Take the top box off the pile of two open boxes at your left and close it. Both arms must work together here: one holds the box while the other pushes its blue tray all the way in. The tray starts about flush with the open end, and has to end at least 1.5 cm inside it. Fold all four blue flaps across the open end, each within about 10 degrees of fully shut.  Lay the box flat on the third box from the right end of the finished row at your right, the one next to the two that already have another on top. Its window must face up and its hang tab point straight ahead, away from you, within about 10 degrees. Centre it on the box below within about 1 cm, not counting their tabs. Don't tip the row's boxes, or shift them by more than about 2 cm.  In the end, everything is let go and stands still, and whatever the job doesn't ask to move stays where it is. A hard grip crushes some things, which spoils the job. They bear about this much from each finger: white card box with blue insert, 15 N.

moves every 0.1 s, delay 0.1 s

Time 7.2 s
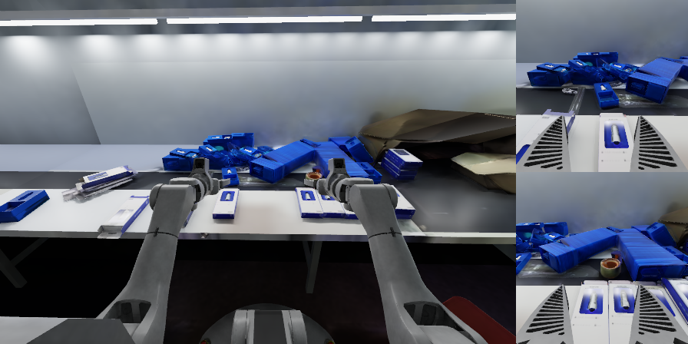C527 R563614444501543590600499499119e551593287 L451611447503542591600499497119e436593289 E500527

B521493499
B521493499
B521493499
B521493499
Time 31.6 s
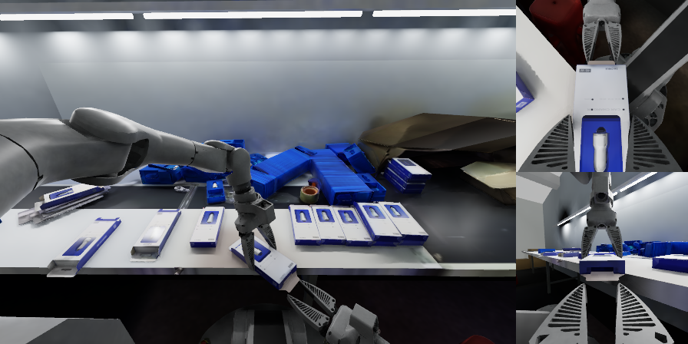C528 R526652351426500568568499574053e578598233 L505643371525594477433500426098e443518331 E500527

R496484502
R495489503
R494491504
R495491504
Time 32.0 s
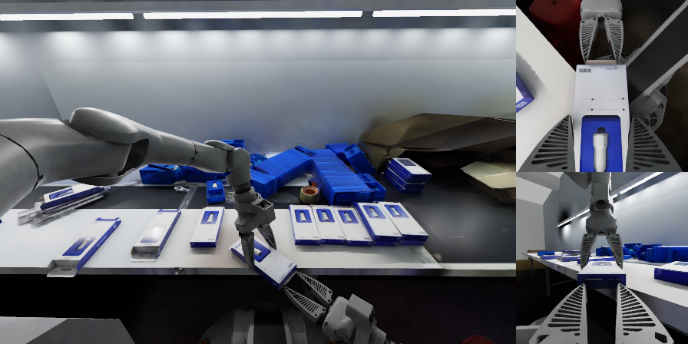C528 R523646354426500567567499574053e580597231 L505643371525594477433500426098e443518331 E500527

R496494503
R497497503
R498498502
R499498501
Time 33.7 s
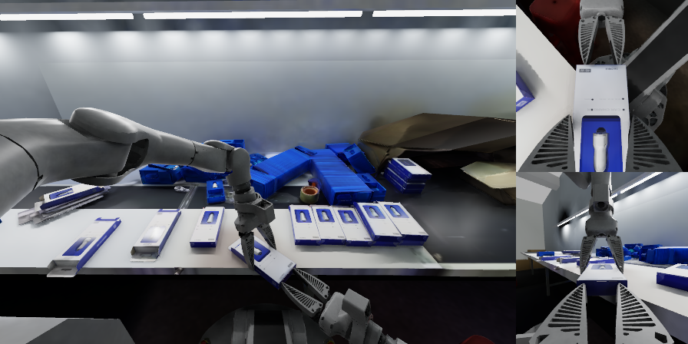C528 R522643355426500568568499574054e581596229 L505643371525594477433500426101e443517331 E500527

R514490484495500494509 L500484500500500500508
R503492493493499493507 L500469502
R497491497492499492500 L498460505
R498495497495499495500 L498473505
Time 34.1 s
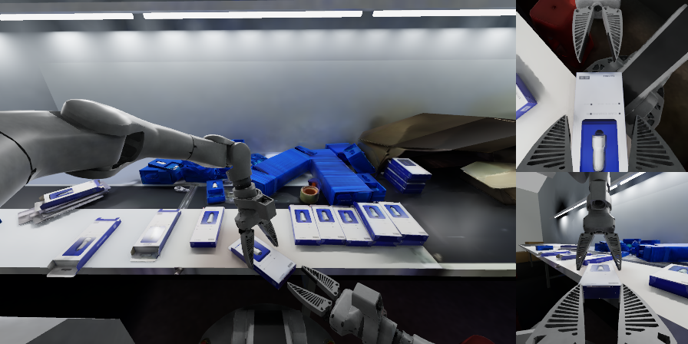C528 R526638352427511568568499573064e590590220 L505636370525594476432499427110e441514330 E500527

R496494497495499494506 L488478505501493500500e488474495
R496490502492500491506 L478475504500487500500e476468491
R495490500493499493500 L480475510502490501500
R492492500492499493507 L476482508502487501500
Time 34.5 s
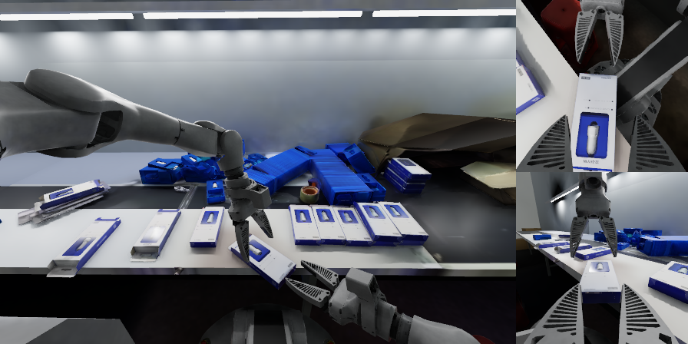C528 R525635353429524566568498573069e597585217 L501628370527594478439499420110e435504328 E500527

R491490505491500490507 L469487505501483500500
R487489507490499488509 L463487507501480500500
R485491510490499489507 L463488507501480500500
R485491515491499489509 L463490506501480500500
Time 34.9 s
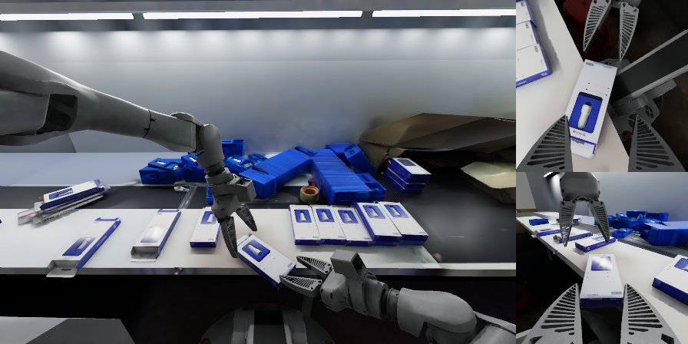C528 R522633355434542562568500573078e603584223 L489624371531594485459499409110e422498323 E500527

R483492516491499488507 L463490506501480500500
R482492520491500488509 L463490506501480500500
R482490523492500488507 L463490506501480501500
R481489526492500489509 L462490506501480501500
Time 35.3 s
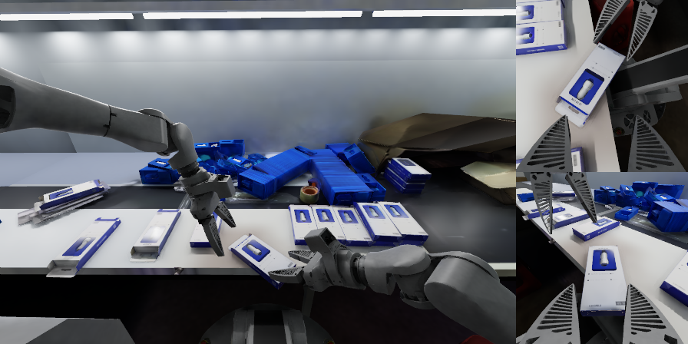C528 R515634359442562553567500574089e602589244 L475622372534594494486499401110e409495315 E500527

R480488527492500489507 L463490506501480500500
R479489527492500490509 L463491506501480500500
R484489532493500488506 L463491505501480500500
R495492526496501491500e504467565 L477493504501488500500e482504482
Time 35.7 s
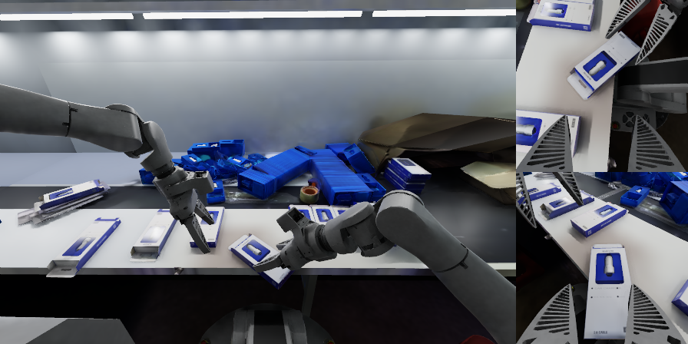C528 R505634364451576542566502575099e593589275 L461619374534594504513499401110e400493306 E500527

R497491528496501490507e496465562 L480493504501489500500e485505484
R495490529496502492507 L477496501500488500500
R490488526497501494500 L475496501500487501500
R492493514498500497500e494479527 L485496502500492501500
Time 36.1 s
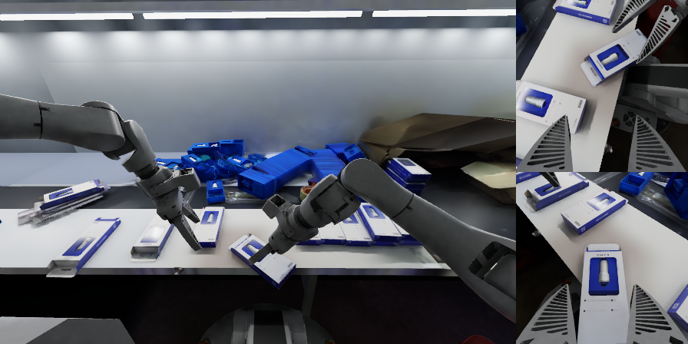C528 R503633371461585535567500574106e590578297 L452617374533594510530499404110e394495299 E500527

R493493511498500497507 L488496502500494500500
R495495511498501497506 L488496502500494500500
R492496509498500497500e493481520 L487496503501494500500
R493498505497500498500e499479518 L489496502501495500500
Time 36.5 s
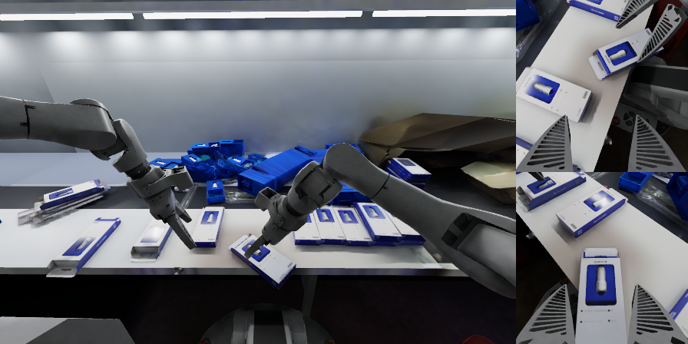C528 R500633374466589532567499574111e586572306 L447617375532594512538499407110e391495296 E500527

R496492511499501499500 L491497501500495500500
R495494508499500498500 L492497502500495501500
R494498504498500498500e497482514 L491497502500496501500
R494498504e500479514 L491496502501496500500
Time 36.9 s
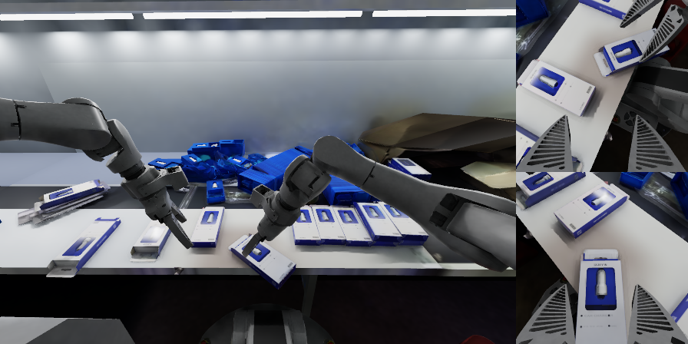C528 R499633376469591529567499575111e584566312 L444616375531594514543499410110e390495294 E500527

R497493509500501500500 L493496502501497500500
R498495505 L496497502
R498498500 L498498502
R498499498 L499499501
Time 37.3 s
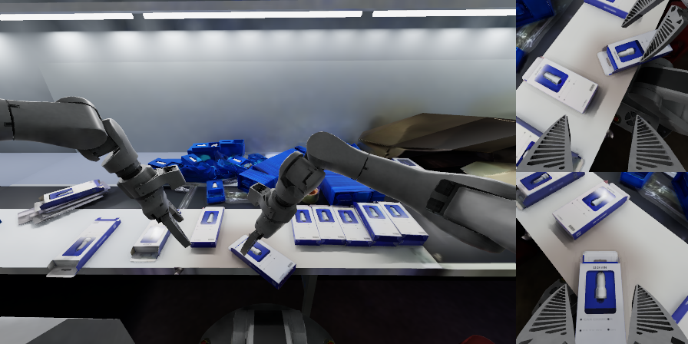C528 R498632378470591528567499574111e584561315 L443616375531594515546499411110e389495293 E500527

R499500498 L498499501
L498498501
L499498501
hold
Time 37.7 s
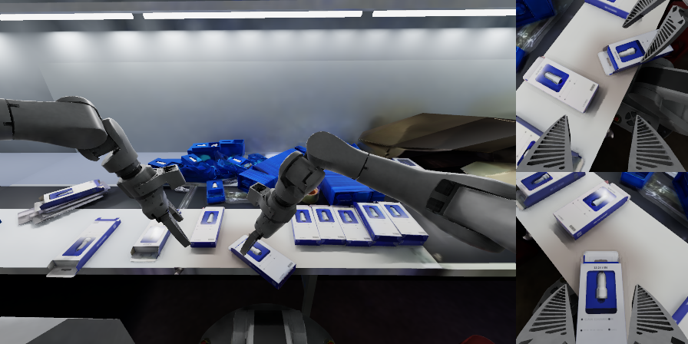C528 R498632377470591528567499574111e584561315 L442616375530594515546500411110e389495293 E500527

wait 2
R499509500
R499516501
R500519500
R499512499e508491503
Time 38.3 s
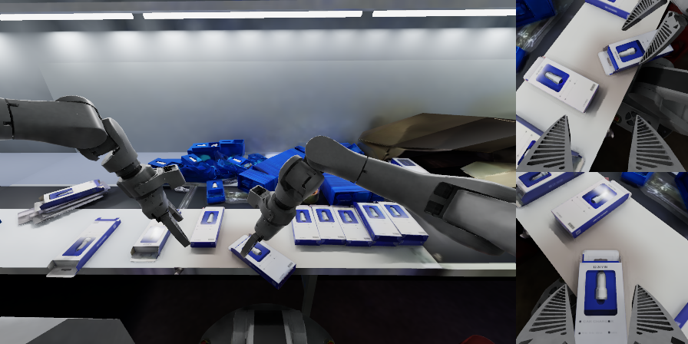C528 R498635378470591528567499575111e584562315 L442615375530594515546500411110e389495292 E500527

R500510499e510486505
R500500509
R500503507
R500506503
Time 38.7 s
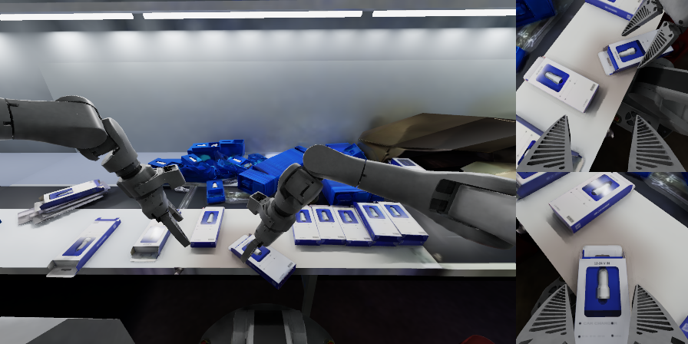C528 R497640377470591527567500575111e587560315 L442615375530594515546500411110e389495292 E500527

R500507502e504493503
R500508500e505492503
R500501506
R499501504
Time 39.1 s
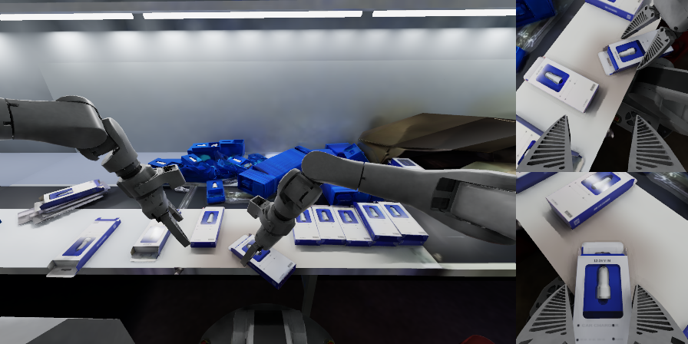C528 R497643376470592527567500575111e588558315 L442615375530594515546500411110e389495292 E500527

R500501503501500500495
R500501503500500500495
R500500502500500500495
R501500503501500500495
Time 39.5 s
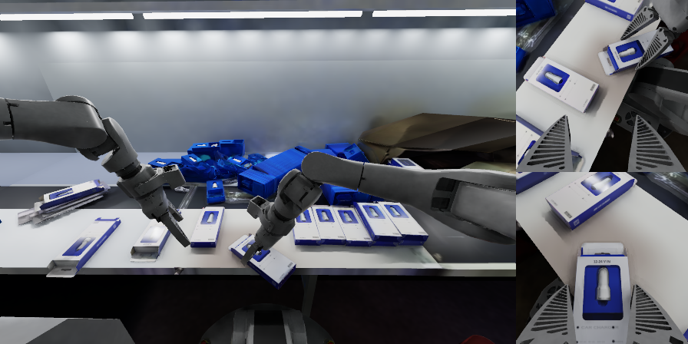C528 R497643377470591527567500575105e588558315 L442615375530594516546500411110e389495292 E500527

R501500502501500500495
R500500500500500500495
R499500500500500500495
R500500500500500500495
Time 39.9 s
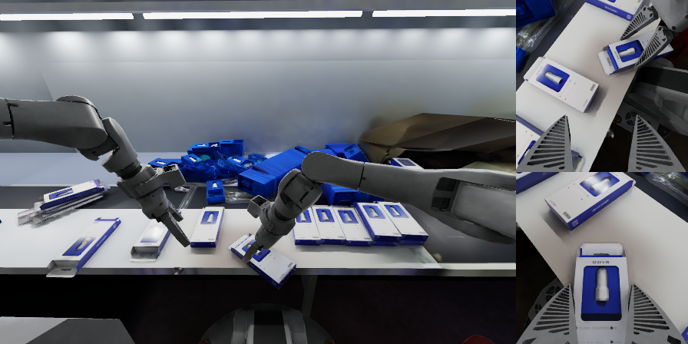C528 R497643377470591528566499575098e588558315 L442615375530594516546500411110e389495292 E500527

hold
hold
hold
R500500500500500500508
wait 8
R500478500
R500455500
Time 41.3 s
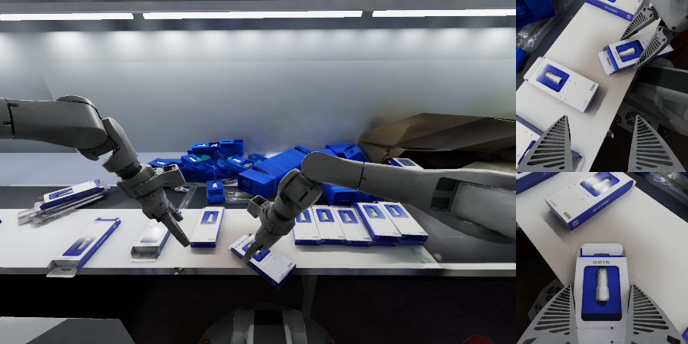C528 R497642377470591527567500575097e588558316 L442615375530594516546500411110e389495292 E500527

R512458511501505500500
R525475518501509499500
R530484519501510499500e519482500
R530488520501511500500e520482498
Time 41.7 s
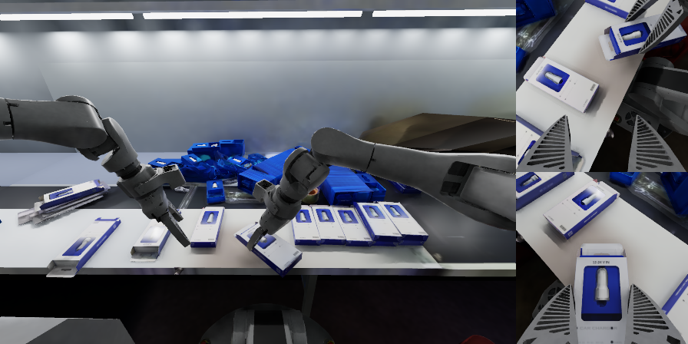C528 R503630380473592529572500569097e591552317 L442615375530594516546500411110e389495292 E500527

R532489523502512501500
R533493522501512500500
R520497512500507500500
R520497514501507500500
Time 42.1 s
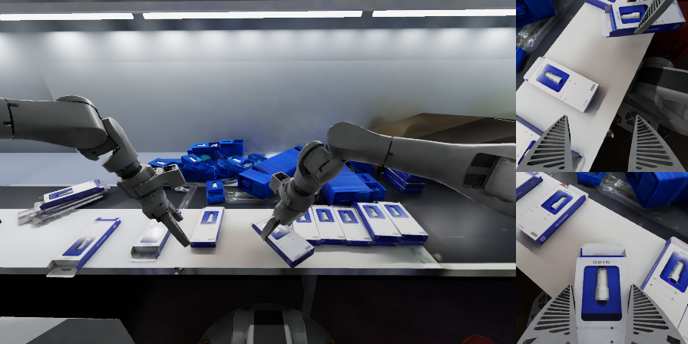C528 R515628387478592533582499558097e598548316 L442615375530594516546500411110e389495292 E500527

R527497517501510501500e513491496
R533498520500512501500e514490495
R521495515501508500500
R520496514501508500500
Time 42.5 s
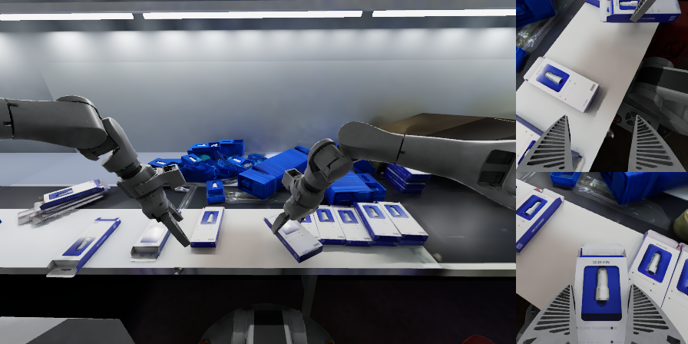C528 R525628392482591536588499547097e602546314 L442615375530594516546500411110e389495292 E500527

R526499516500510500500
R534499520500512500500
R520498513500507500500e507491499
R520498513500508501500e507489499
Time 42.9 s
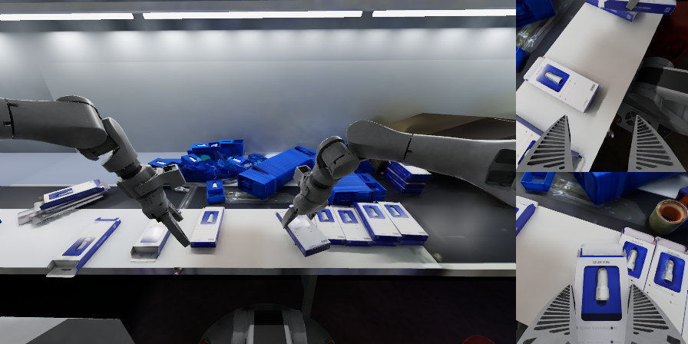C528 R535628398487592538593499535097e604545313 L442615375530594516546500411110e389495292 E500527

R526495519501510501500
R534496522501512500500
R520498512500507500500
R520498512501508500500
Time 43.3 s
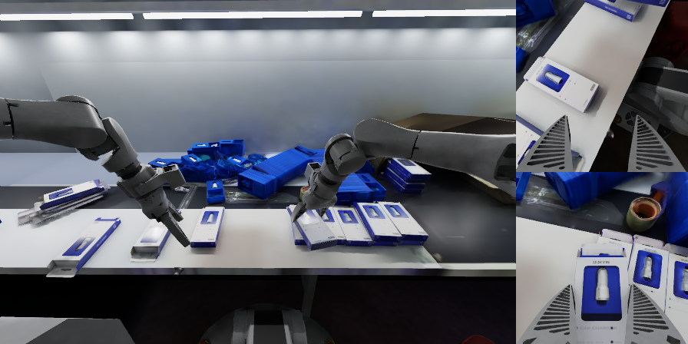C528 R545628404491591540597499523097e606542312 L442615375530594516546500411110e389495292 E500527

R527498516501510500500
R531499518500511500500e503491501
R520499512500508500500e502489502
R514493514501506501500
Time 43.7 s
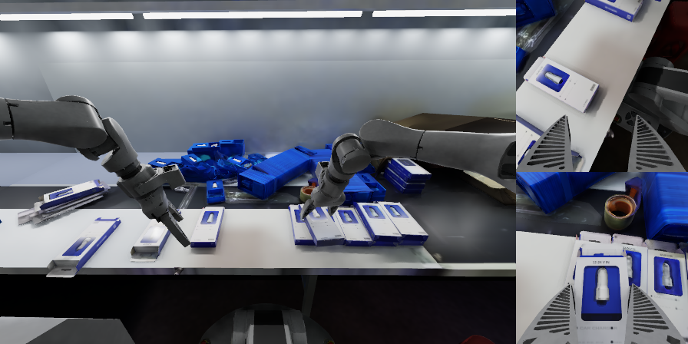C528 R555629408497592540599498511097e607541312 L442615375530594516546500411110e389495292 E500527

R514495513501506501500
R514498510500505500500
R511499507500504500500
R509499506500504500500
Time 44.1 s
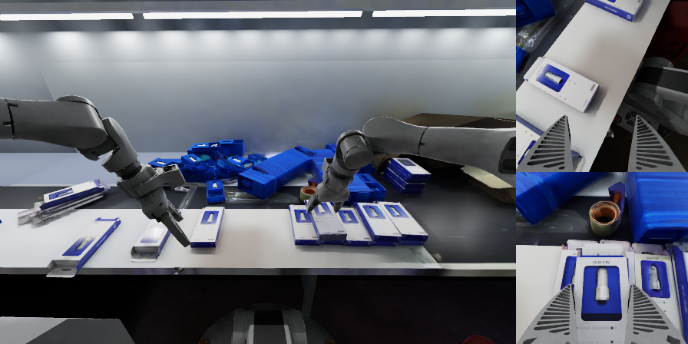C528 R561628413500591541600499503097e607539313 L442615375530594516546500411110e389495292 E500527

R507499505500503500500e502491501
R506499505500502500500e502489501
R504492509502502501500
R504494507501503501500
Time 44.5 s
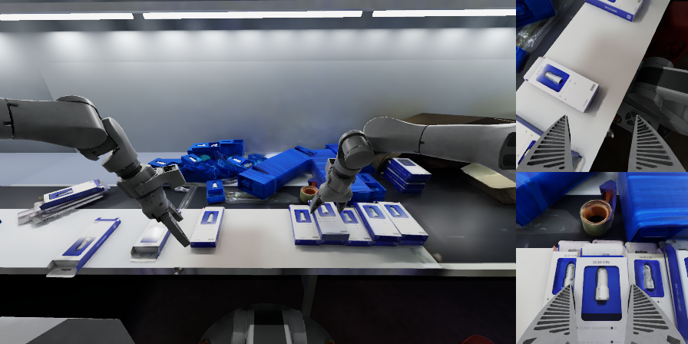C528 R564628414501592540600499500097e607537313 L442615375530594516546500411110e389495292 E500527

R505498504
R504499504
hold
Re501494500
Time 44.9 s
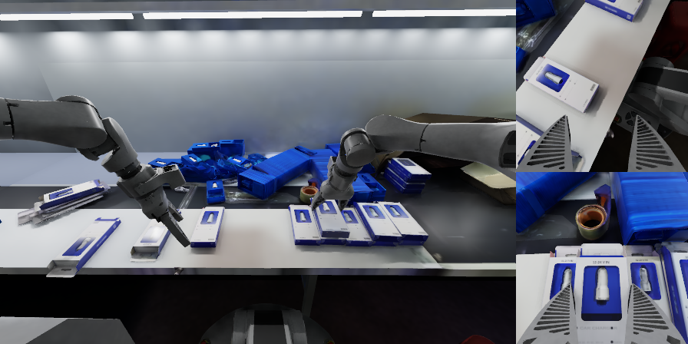C528 R566628415502591540600500497097e607537314 L442615375530594516546500411110e389495292 E500527

Re502494500
R497494503
R498498501
hold
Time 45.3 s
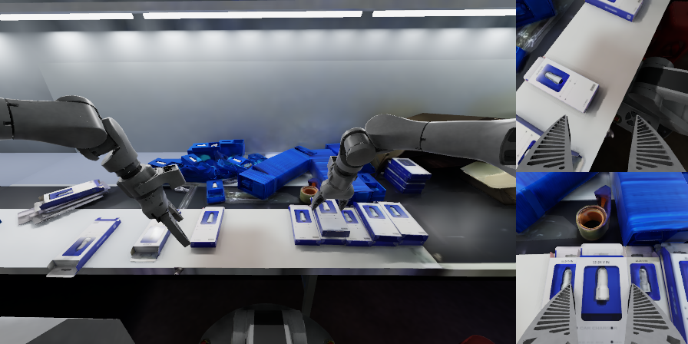C528 R566627416502591541600499497097e607536314 L442615375530594516546500411110e389495292 E500527

hold
hold
hold
hold
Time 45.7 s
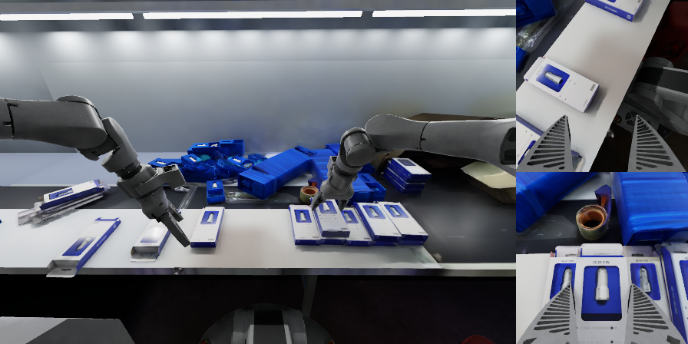C528 R566627416502591540600499497097e607535314 L442615375530594516546500411110e389495292 E500527

hold
R515501499
R530503499500501500500
R535503498
R535505500
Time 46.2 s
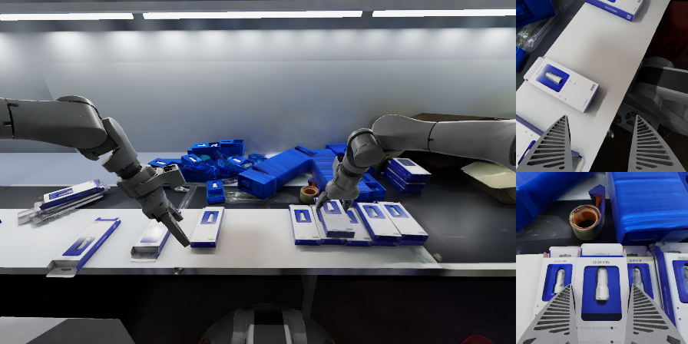C528 R572628415501591541600500497097e609535312 L442615375530594516546500411110e389495292 E500527

R534507501
R531508501
R522506499
R515509501
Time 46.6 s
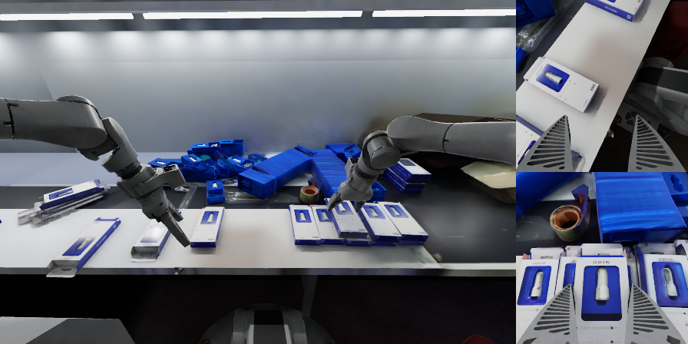C528 R583629417501591541600500497097e612535310 L442615375530594516546500411110e389495292 E500527

R512512502
R509513501
R507511500
R506509500
